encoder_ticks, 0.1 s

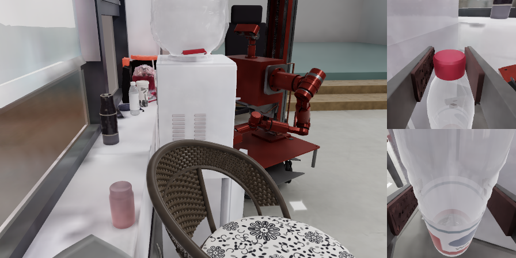R joints -19 111 -69 -77 -53 50 158, 343 65 279, 19 91 -36, 98 -20 0, 60. L joints -45 -112 155 -110 -62 -41 114, 343 64 388, 99 -8 -11, -8 -100 -1, 30. Camera 1178 1181 969, -53 -78 -34, -83 56 0
1830,3308,1261,1175,1448,2614,3847,60,1533,770,3812,799,1338,1580,3341,30

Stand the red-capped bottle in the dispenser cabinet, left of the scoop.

1831,3307,1260,1175,1448,2616,3846,89,1532,770,3813,798,1337,1579,3341,9
